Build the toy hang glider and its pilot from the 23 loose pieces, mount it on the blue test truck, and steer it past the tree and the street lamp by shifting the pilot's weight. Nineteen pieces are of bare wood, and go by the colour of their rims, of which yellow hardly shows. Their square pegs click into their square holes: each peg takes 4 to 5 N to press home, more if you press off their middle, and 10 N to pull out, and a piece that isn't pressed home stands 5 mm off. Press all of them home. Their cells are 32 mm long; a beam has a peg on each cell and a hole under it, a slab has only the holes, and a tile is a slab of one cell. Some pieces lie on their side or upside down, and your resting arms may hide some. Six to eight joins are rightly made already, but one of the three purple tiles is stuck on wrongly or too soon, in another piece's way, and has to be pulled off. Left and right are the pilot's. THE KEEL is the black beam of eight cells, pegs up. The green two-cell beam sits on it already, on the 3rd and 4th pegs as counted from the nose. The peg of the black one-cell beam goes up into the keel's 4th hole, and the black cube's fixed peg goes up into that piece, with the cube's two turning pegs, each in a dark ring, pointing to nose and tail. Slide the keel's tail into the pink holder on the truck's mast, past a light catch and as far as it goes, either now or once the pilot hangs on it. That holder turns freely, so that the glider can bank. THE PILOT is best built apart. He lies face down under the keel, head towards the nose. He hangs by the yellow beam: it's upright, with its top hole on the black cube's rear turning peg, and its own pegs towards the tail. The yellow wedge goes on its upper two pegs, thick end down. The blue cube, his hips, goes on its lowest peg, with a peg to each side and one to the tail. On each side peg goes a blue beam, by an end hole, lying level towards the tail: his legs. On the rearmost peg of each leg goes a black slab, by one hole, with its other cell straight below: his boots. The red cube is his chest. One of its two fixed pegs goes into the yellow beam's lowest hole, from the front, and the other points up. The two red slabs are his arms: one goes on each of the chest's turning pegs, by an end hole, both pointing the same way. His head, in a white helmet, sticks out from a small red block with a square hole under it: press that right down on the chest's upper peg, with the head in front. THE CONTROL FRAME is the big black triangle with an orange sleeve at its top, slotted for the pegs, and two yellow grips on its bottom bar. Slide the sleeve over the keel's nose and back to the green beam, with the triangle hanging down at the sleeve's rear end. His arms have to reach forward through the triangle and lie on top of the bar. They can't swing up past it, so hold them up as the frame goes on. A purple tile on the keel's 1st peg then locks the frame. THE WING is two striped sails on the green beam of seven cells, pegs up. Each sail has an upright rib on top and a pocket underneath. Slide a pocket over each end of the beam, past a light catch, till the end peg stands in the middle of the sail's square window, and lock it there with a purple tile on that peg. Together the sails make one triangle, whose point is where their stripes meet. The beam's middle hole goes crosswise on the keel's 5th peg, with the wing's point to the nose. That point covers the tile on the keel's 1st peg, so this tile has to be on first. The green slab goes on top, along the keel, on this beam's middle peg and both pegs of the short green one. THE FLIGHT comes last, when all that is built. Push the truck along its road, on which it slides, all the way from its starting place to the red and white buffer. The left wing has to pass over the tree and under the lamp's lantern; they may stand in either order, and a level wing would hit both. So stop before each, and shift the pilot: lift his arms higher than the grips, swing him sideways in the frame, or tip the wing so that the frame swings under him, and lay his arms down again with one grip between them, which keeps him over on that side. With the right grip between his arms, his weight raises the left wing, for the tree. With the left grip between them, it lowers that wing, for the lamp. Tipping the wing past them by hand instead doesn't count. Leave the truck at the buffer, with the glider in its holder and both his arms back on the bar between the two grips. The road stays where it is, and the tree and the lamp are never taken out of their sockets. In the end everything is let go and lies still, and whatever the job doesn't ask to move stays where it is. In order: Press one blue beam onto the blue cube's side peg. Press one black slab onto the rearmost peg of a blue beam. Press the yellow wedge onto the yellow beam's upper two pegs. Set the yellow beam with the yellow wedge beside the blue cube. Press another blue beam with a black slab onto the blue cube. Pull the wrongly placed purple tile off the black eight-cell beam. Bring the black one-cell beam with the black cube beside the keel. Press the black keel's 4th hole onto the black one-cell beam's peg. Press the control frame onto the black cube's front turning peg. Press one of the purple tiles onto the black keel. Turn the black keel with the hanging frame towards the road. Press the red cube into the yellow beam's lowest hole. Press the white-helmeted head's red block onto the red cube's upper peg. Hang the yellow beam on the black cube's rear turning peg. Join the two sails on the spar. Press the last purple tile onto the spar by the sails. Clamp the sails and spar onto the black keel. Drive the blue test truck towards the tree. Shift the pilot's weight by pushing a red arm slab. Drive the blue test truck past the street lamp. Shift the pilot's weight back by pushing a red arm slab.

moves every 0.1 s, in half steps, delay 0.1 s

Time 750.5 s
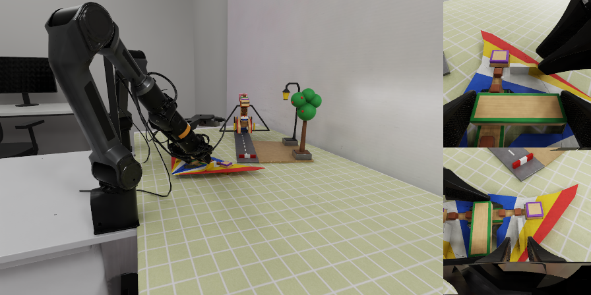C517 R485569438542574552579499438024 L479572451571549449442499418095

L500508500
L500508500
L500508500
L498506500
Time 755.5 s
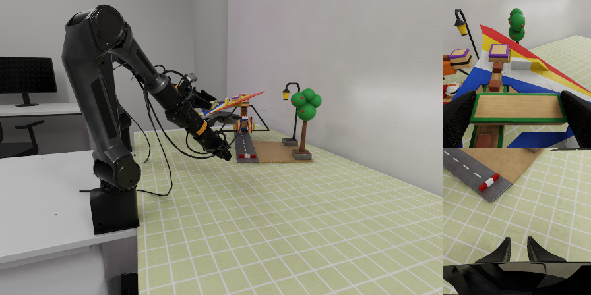C517 R502565440555570547565500424024 L490528496595528489486508401095

R514462653525490487500 L534416618504470508490
R514462653531492490500 L536424618501474514490
R514460653535492490500 L534442612497480518490
R509472603524494493500 L528464582497490514490
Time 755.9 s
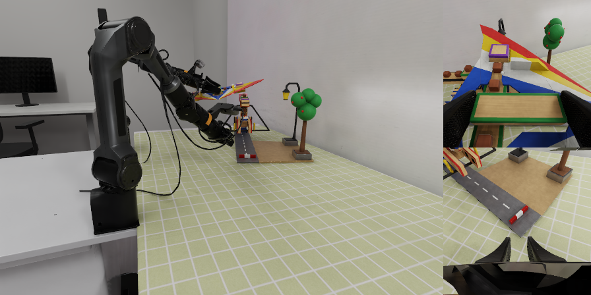C517 R505560465556559558569506428024 L496516515594532506503510401095

R507470604526494493500 L530472582495496516490
R508466621530492494500 L539472590489506515490
R513458645540490496500 L549470605487512517490
R510456651544488496500 L557476593487520511490
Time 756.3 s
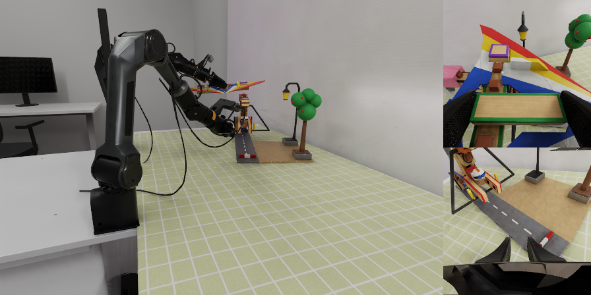C517 R508556484555548568571515432024 L503513531590542508506507400095

R508456647544488498500 L562484573486524505490
R505458630542488498500 L570488538492518502490
R502460616538486498500 L577486512496512500490
R501466594532486500500 L580482496498506498490
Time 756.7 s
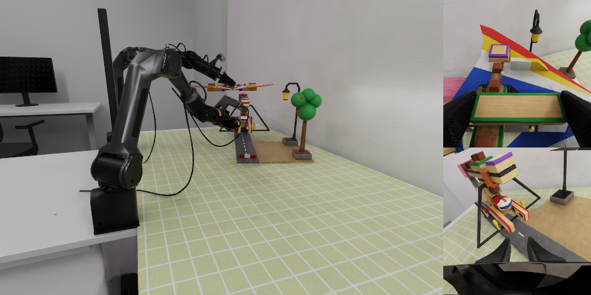C517 R511551507552530580574531440024 L514513544588547499498500400095

R498470580528488499500 L583482488498506498490
R495478550518492499500 L555506489
R493484526510496499500 L526530491
R491490512506496498500 L506524496
